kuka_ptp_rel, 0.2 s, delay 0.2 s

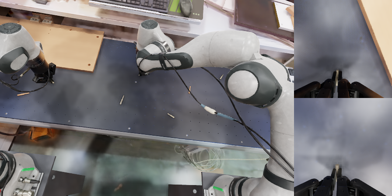R joints 18 57 26 -79 -28 131 111, 576 -6 17, 0 1 -100, -87 -50 -1, 7. L joints 31 21 -23 -145 28 164 -82, 449 470 18, 2 -1 -100, 90 -44 2, 7. Camera 0 1 838, 46 -6 -89, 9 -99 11

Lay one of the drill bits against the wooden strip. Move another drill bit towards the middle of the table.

R: PTP_REL {A1 -3.83, A2 -5.01, A3 -0.12, A4 -8.71, A5 0.70, A6 3.64, A7 0.42}
R: GRIP(0.0)
L: PTP_REL {A1 -4.55, A2 -0.10, A3 -0.82, A4 0.42, A5 -0.49, A6 -0.66, A7 -6.26}
L: GRIP(0.1)
